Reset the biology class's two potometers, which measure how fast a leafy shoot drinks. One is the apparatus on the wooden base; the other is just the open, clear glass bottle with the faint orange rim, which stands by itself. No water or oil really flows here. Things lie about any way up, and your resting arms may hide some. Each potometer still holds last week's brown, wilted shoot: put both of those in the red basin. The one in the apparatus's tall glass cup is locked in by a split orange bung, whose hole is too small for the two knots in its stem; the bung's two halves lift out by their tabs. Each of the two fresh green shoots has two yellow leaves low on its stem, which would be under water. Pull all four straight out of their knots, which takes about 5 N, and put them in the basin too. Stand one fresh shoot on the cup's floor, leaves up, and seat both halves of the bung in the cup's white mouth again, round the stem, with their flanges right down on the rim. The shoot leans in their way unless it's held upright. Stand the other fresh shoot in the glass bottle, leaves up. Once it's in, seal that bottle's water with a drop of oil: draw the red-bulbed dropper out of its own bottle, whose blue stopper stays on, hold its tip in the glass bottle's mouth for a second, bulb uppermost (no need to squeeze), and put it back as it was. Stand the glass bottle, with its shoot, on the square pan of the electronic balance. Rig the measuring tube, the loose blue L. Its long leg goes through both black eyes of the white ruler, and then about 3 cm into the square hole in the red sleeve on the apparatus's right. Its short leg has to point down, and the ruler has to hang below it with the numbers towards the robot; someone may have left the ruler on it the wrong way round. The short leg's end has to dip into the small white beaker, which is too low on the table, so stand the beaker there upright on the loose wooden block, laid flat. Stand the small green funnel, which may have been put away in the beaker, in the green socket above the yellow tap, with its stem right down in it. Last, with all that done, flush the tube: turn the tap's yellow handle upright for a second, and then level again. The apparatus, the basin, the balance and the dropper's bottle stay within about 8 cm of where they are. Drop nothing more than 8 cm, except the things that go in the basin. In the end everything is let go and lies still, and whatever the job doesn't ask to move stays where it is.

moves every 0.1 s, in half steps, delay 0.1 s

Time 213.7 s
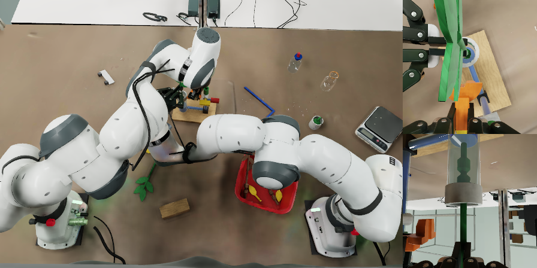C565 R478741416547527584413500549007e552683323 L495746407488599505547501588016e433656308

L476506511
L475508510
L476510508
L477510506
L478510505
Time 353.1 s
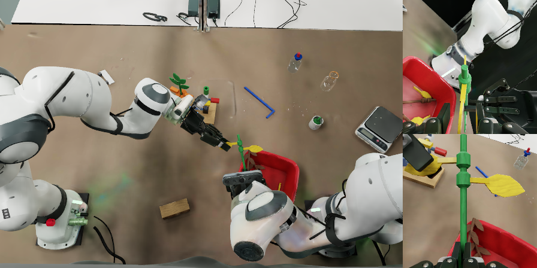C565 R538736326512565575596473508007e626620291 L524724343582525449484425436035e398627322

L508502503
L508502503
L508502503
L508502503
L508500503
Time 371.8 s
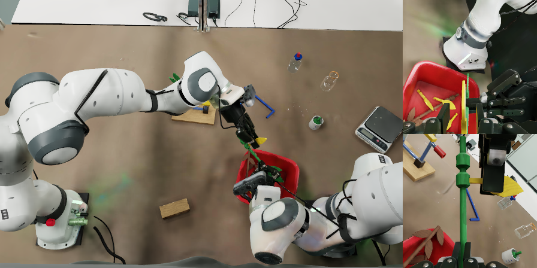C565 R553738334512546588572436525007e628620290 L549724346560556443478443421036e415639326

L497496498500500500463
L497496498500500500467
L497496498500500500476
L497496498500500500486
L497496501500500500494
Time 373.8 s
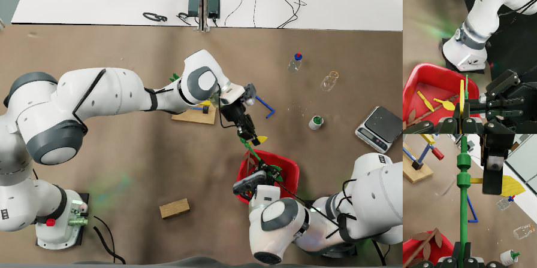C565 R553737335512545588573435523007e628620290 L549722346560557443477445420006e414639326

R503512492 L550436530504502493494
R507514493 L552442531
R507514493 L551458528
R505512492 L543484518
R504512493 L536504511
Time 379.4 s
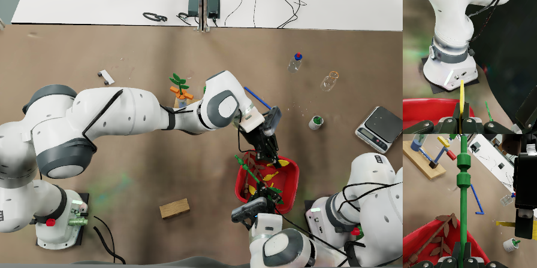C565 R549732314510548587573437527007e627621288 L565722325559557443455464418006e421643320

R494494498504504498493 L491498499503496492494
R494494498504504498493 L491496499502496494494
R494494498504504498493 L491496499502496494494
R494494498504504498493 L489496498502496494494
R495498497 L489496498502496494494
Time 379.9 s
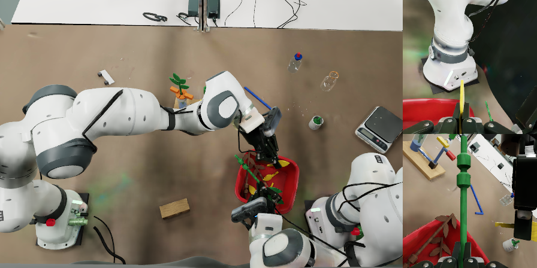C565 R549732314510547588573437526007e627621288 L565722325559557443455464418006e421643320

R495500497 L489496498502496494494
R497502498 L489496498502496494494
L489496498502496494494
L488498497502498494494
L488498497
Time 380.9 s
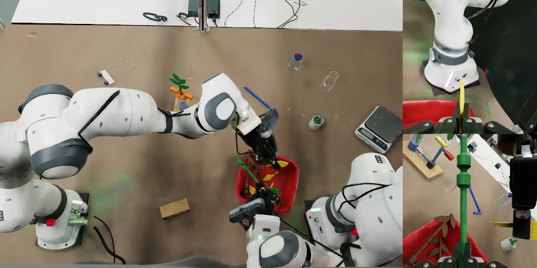C565 R549731313512546588573436524007e624621288 L564722325561556444455466417006e420642319

hold
hold
hold
hold
hold
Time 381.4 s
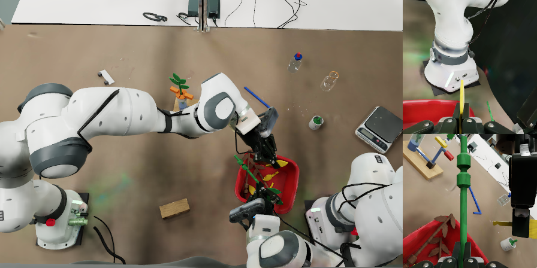C565 R549732313512546588573436524007e624621288 L563722325562555444455466417006e420641319

hold
L500500500500500500530
L500500500500500500530
L500500500500500500528
L500500500502500501519
L500500500502500501510
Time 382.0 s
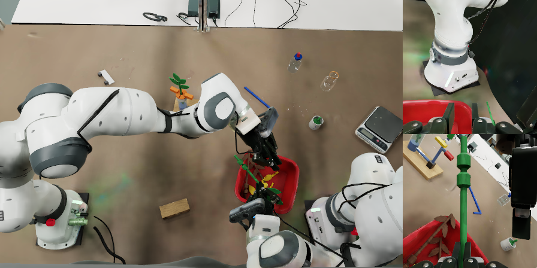C565 R549732313512546588573436524007e624621288 L563721325562555444455466417029e419641319

hold
hold
hold
hold
hold
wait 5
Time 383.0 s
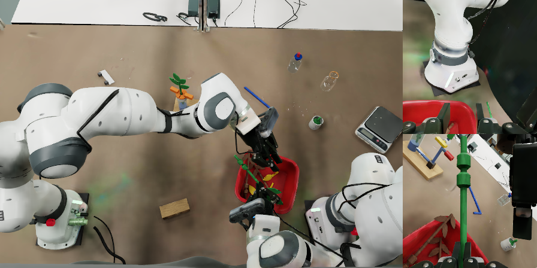C565 R549731313512546588573436524007e624621288 L563721325562555444455467417035e419641319

hold
hold
L477488514497494508500
L454474527496490514500
L448470529496490514500
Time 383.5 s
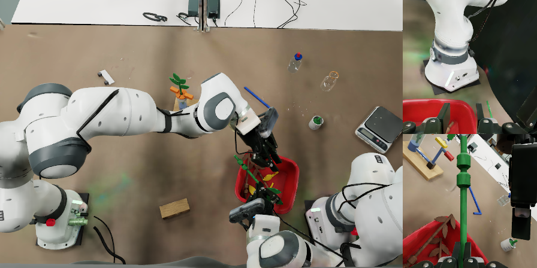C565 R549731313512546588573436524007e624621288 L563722325561556444455467417035e419641319

L435458532495490516500
L426456531494490517500
L416454531491488521500
L428462523491492518500
L425462521491492518500
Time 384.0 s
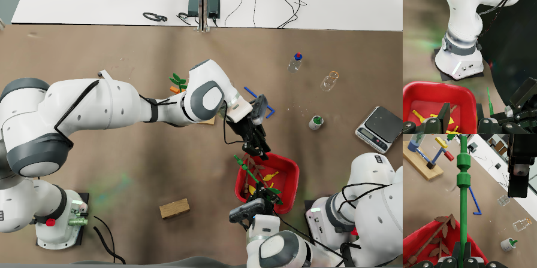C565 R549731313512546588573436524007e624621288 L554715333560562449466463414035e412634318

L421460523490492520500
L416458527491490521500
L429464521492492516500
L428462523491490518500
L423462524490490520500
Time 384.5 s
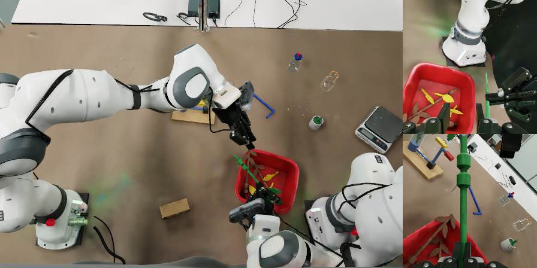C565 R549731313512546588573436524007e624621288 L541708339557567453477458412035e402628316

L417458530490488520500
L430464524492492516500
L427462525492490516500
L424464525491490518500
L418462531491488521500
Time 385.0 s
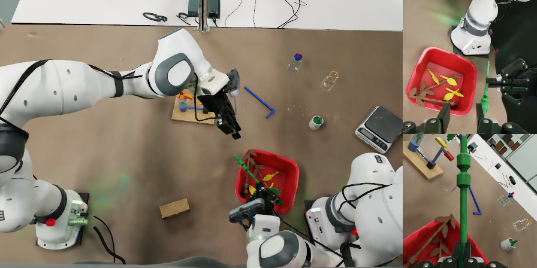C565 R549731313512546588573436524007e624621288 L528702346554572456489454412035e393624315

L433468523492490516500
L429466526492488516500
L426466526493488519500
L417464532491486521500
L433468526492488516500
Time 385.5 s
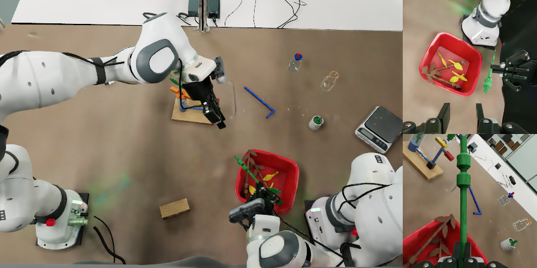C565 R549731313512546588573436524007e624621288 L516696352549576459501452412035e385621314

R501500520497500493493 L431468527493488515500
R503502540494500487493 L425468528494486517500
R504502560492500483493 L417466532494484520500
R505504558491500485493 L432470525495488516500
R505506570487498482493 L431470527495486516500
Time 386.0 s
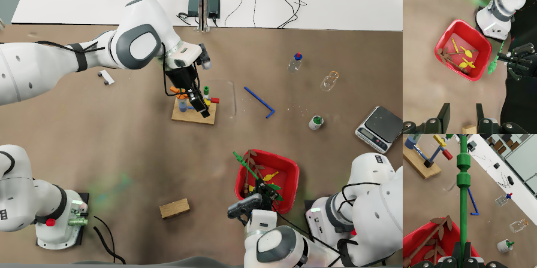C565 R549731316514546588570433524007e624621288 L504692359546580462513451414035e378619313

R507506578485494479493 L427472529494486517500
R508506591484494478493 L419472534495484518500
R509506575486494481493 L432474528495486516500
R512506577484494480493 L431474529495486516500
R516506579482494479493 L427474529496484517500
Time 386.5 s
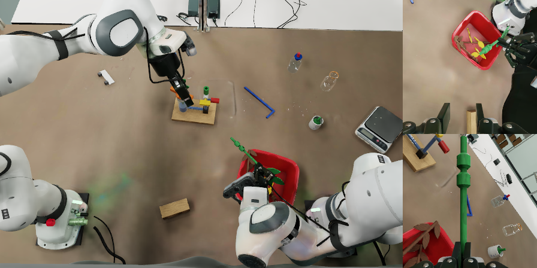C565 R549732331521548585561425527007e624620291 L490687366541584466528452416035e371618312

R518506587482494479493 L422474533496482517500
R516506575485494483493 L435476527496486514500
R518506564484494485493 L440478523496488514500
R519506552485492486493 L447482520497488512500
R519506545486492489493 L452484519497490512500
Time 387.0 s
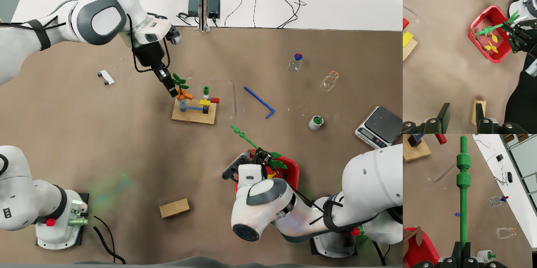C565 R551732344526550583552421532007e626620293 L479684372538587469539455420035e367618310

R518506542488494490493 L459486516496490509500
R516506534488494492493 L465486513497492508500
R514506530489494495493 L472486510496494507500
R513506525491494496493 L474488507496496507500
R511504524491496496493 L477488506496496507500
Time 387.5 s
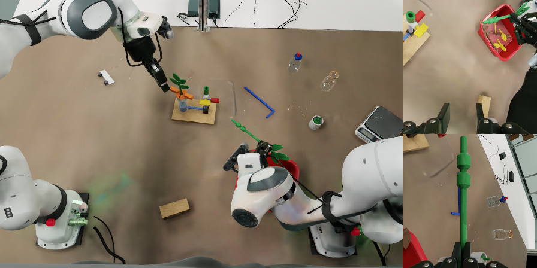C565 R554732351529552581545418536007e627620294 L472683376535589472546457422035e364618309

R512504522491496496493 L478488508497496505500
R509506523491496496493 L478486508498496506500
R507506519491494499493 L482486505497496505500
R506506513493494500493 L486488503
R505504508493496500493 L490488501
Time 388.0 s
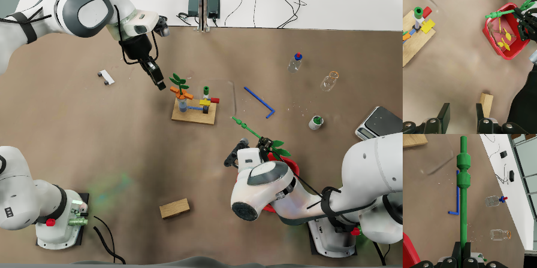C565 R555732354530552580543418537007e627620294 L469682377534590472549458424035e364618309

R506504506493496500493 L493490500
R507504504494496501493 L494490498
R507504504494496501493 L494490498
R507504504494496501493 L496490500
R504504505494496501493 L496490500
R504504505494496501493 L496490500
R504504505493496503493 L496490500
R504504505493496503493 L496490500
R504504505493496503493 L496490502
R507504504494496501493 L498490503
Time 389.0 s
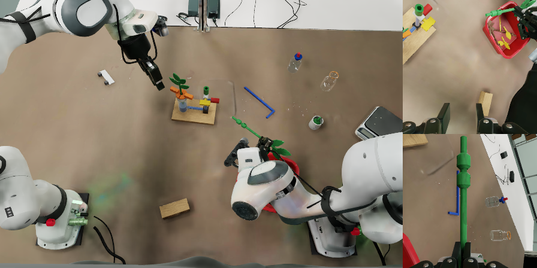C565 R555732355530552580542418538007e627620295 L468682377533590472550458424035e363618309

R507504504494496501493 L501492503
R507504504494498501493 L503496502
R505504503 L503496502
R502504504 L503498502
R503504502 L503498502
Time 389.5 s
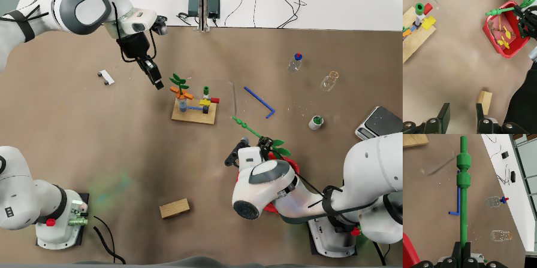C565 R555732355529553580543418538007e628620294 L467681377533590471550458425035e363618309

R503504502 L503498502
R503504502 L503498502
R503504502 L503498502
R503504502 L503498502
R503502502 L503498502
L503500502
L503500502
L503502502
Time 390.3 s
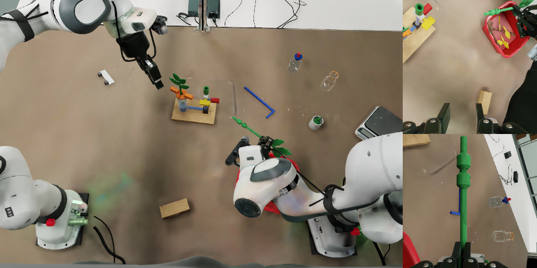C565 R555733355529554579542419540007e629620294 L467681377533590471550457425035e363618309

R514502526495498492493 L478498516501494506500
R526502552491498487493 L451496532502488511500
R535502575490498482493 L429490544503482514500
R530502564493498486493 L440490535502484511500
R534502562491498485493 L435488532502484511500
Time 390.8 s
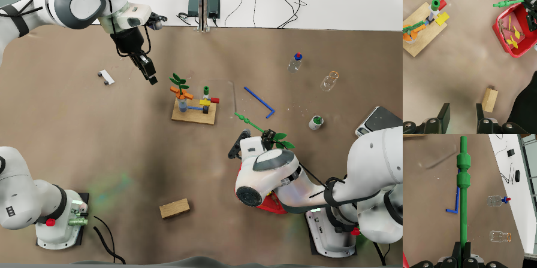C565 R559733362531556577537418544007e631620295 L461681382530592474557461427035e363618309

R535502563489496484493 L427490532501482513500
R542500572489496481493 L420490536503480514500
R536500559493496486493 L434490529502484508500
R539500558491496485493 L434492529503484509500
R543500559489494484493 L430494531502482511500
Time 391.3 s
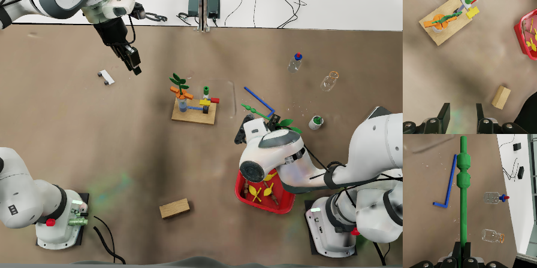C565 R567733375536558573528418551007e633620297 L448679389525594478568467434035e361618308

R552500567489494481493 L420496536504480512500
R544500554491496485493 L437496528503484509500
R549500550489496484493 L434496529503482509500
R553500551487496482493 L431498529503482509500
R561500556486496481493 L422500536505480510500
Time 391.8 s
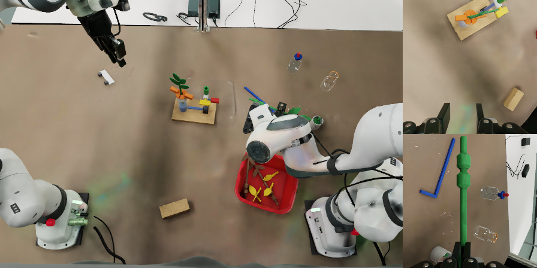C565 R576734385541559569517420558007e635620297 L435679397519597483578474443035e359618307

R551500547490496486493 L438500527505484508500
R556500543488496485493 L437500528505484508500
R561500542487494482493 L431502529503482509500
R572500544484494480493 L422504536505480510500
R560500536487496482493 L438504527505484508500
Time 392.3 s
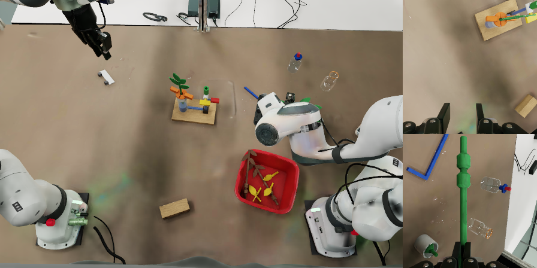C565 R586734393545561565508424565007e637621298 L423679403515598487585481451035e358618306

R563500536486496484493 L438506529505484508500
R565500535486494481493 L435508532506482509500
R577500540482494479493 L426510538508480510500
R562500533486496484493 L442508531507484507500
R562498533485496483493 L442510534508484505500
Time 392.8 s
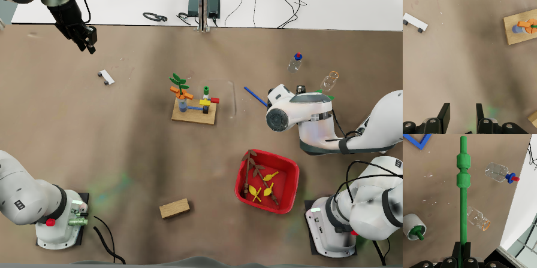C565 R601735400551562559496433574007e639621298 L407680410508599491593490464035e357618306

R562498533483494482493 L439514539510482506500
R571498538480494480493 L429516547512480508500
R554496535485496483493 L446516539508484505500
R561494539483496482493 L449520539508486505500
R566492545478494479493 L450522541510484506500
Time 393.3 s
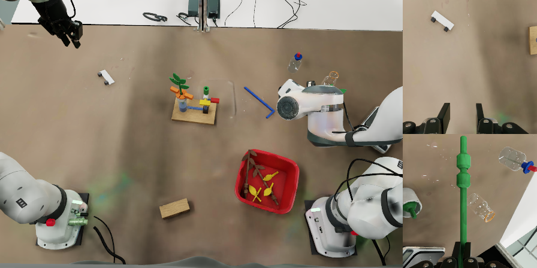C565 R614736404556564553487444582007e641621298 L393680416503600495597496475035e357618306

R563494546478494479493 L454522542510486506500
R569496556476494478493 L472520532508492503500
R570498564476494475493 L491516521507498500500
R565500565477494476493 L503514514
R566500575476494475493 L507512512
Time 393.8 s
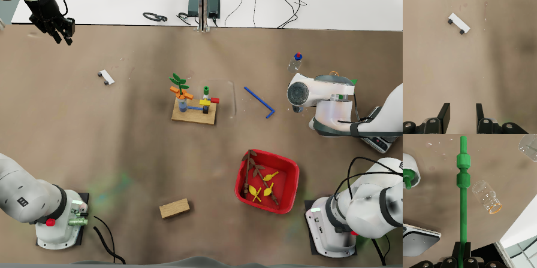C565 R625736408560565546478458588007e641621299 L386682420499600497598500482035e357618307

R566500583475494477493 L507512512
R565500587475496477493 L506512509
R565502592475496477493 L506512509
R558504592474498478493 L506512509
R547506585477498480493 L506512509
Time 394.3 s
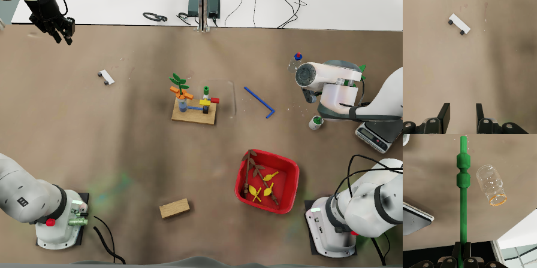C565 R638736419566565539468477592007e635621306 L386682421499600498598500482035e357618307

R538506577480500483493 L506512509
R523506557487502487493 L506512506
R518504550489502488493 L505508503
R514504545490502489493 L503504499
R515502543491502492493
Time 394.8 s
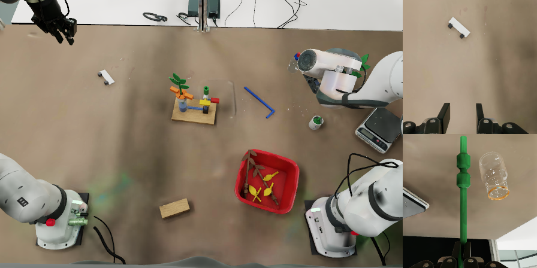C565 R647736429570563532464493593007e626622316 L386684422500600500598500482035e357618307

R513502542493502493493 L502498497
R511502538494502494493 L502496497
R511504535494504494493 L502496497
R509504534496504495493 L502496497
R507504533496504495493 L502496497
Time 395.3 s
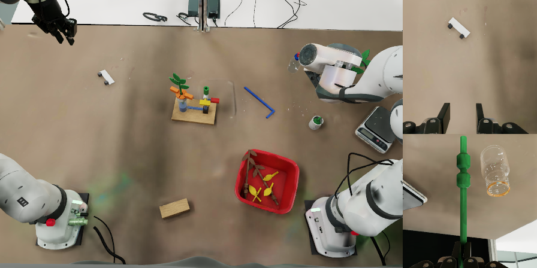C565 R650736433572563530462498593007e623623319 L387684422500600500598500482035e357618307

R504504531497504493493 L502496497
R501504524499504494493 L502496497
R498504522 L500496496
R495502518
R496502517
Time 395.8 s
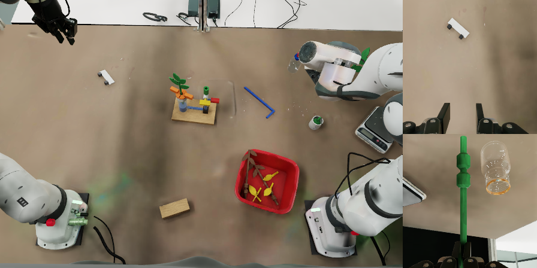C565 R651736435573562529462501593007e621624322 L387683422500600500598500482035e357618306

R495502516
R495502516
R495502516
R495502516
R496502514
R496502509
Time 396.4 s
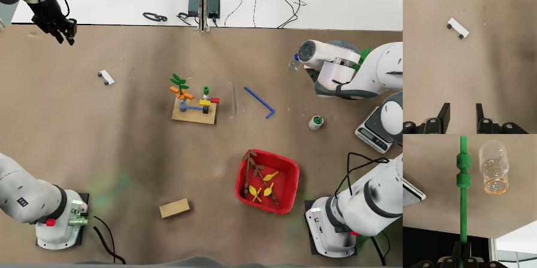C565 R651736436573562528463501593007e621624322 L387683422500600500598500482035e357618306

R497502505
R496500502
R496498500
R495496497
R496496495
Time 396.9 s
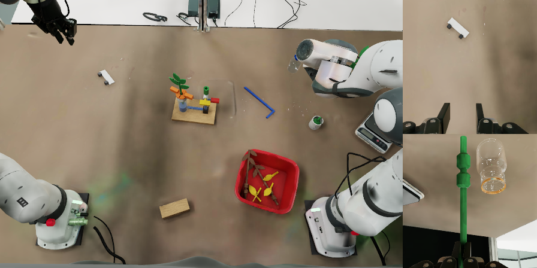C565 R651737438574561528464502593007e618626325 L387683422500600500598500482035e357618306

R496496495
R496498495
R496498495
R496498495
R496498495
R502484508504500493493
R508472522508500484493
R515460536510500473493
R521452545514500466493
R522452550515500465493
R521450552517500463493
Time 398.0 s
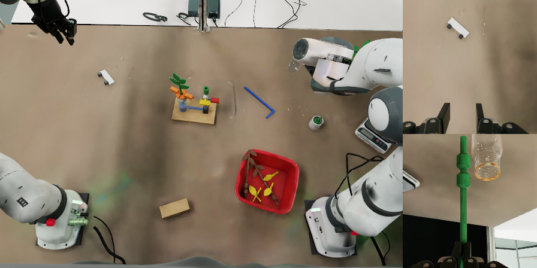C565 R652733441578555529464502593007e616626326 L387683422500600500598500482035e357618306

R522452550518500464493
R522452547517500466493
R517460540517500470493
R515466536515500474493
R510486525512500481493
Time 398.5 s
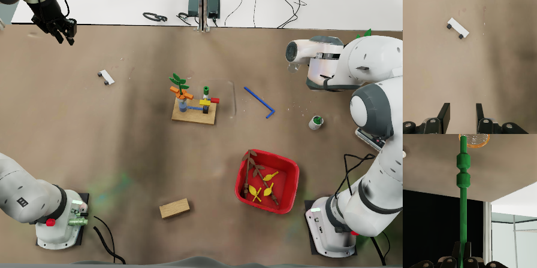C565 R656726450587537533464503593007e609630332 L387683422500600500598500481035e357618306

R506502516511500486493
R505514508509500489493
R502520504508500491493
R500522504507500493493
R497524505508498495493
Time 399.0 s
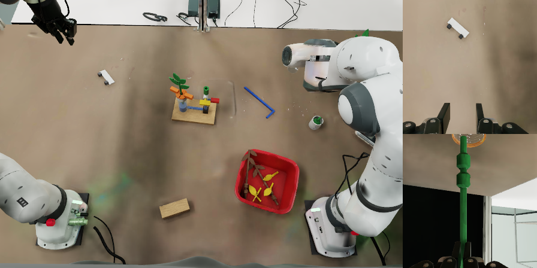C565 R656730451589532532465504593007e605634336 L387683422500600500598500481035e357618306

R497526505508498495493
R497528505507498497493
R497530505508498498493
R496532507507498500493
R497532505507498500493
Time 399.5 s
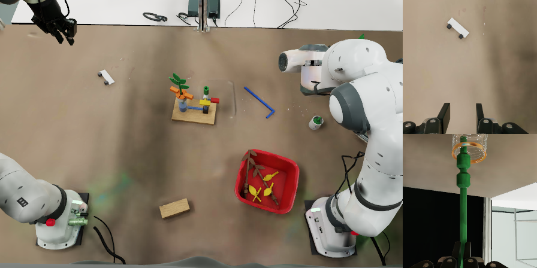C565 R655736451590530533465504593007e601637339 L387683422500600500598500481035e357618306

R498534506507500500493
R498538506507500500493
R498542506506500502493
R500544504
R501542503
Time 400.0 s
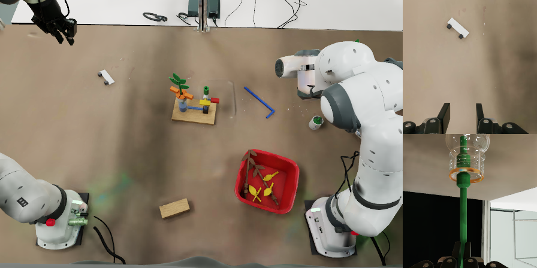C565 R654743451590529534464504593007e598640342 L387683422500600500598500481035e357618306

R501536503
R504530505504502505493
R506526506503502507493
R508522505505502508493
R508514505505500508493
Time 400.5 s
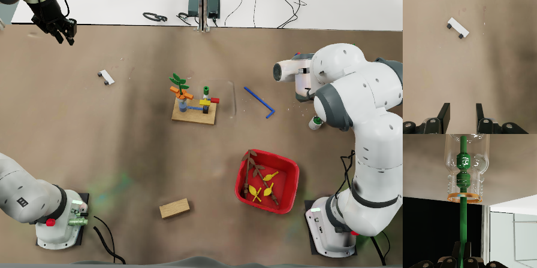C565 R653749451589530533464504593007e596643345 L387683422500600500598500481035e357618306

R509514504505500508493
R508516503505502508493
R508516503502502508493
R508514503503502507493
R506508502504500505493
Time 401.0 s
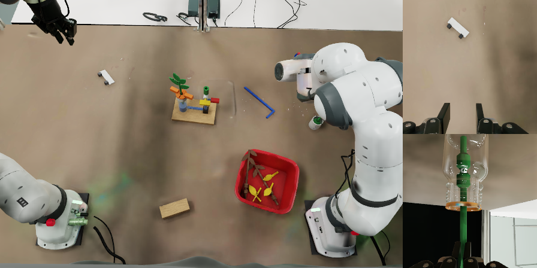C565 R654751451588533533464503593007e597644346 L387683422500600500598500481035e357618306

R504504500
R503502502
R504502500
R504502500
R504502500
R504502500
R504502500
R504500500
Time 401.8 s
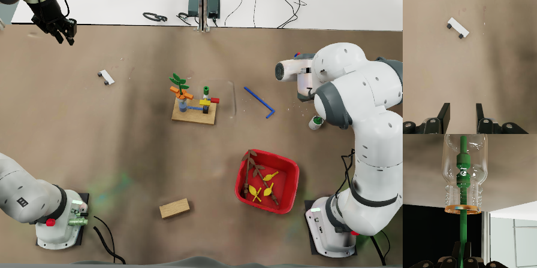C565 R654752452588534533464503593007e597644346 L387683422500600500598500481035e357618306

hold
hold
hold
R499496502
R499496502
